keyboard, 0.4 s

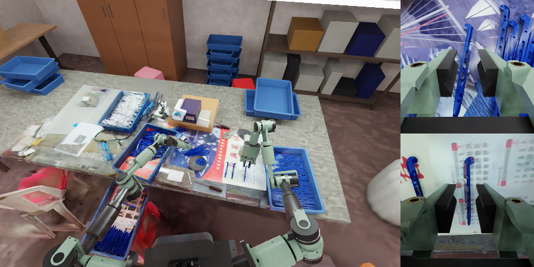R 271 1121 696, -4 99 -10, 96 1 -28, 21. L -115 1153 893, 47 77 44, 68 0 -73, 22. Camera 1181, -2 76 66, 100 3 0

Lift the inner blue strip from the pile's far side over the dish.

L> a5 f5 w2
